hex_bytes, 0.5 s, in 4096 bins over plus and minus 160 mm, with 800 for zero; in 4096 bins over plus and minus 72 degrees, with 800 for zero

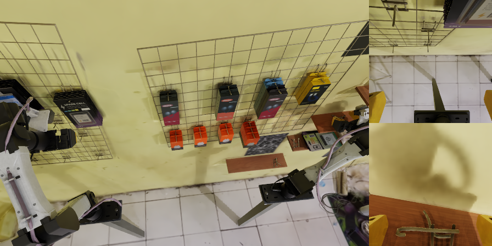R 732 881 566, -28 34 90, 95 -3 31, 84. L -449 644 333, -4 89 46, 99 -2 13, 94. Camera 1144, -2 85 52, 100 2 0

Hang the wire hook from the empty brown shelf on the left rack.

8007FE7FF7FF8077FF1D9800800800800800800000
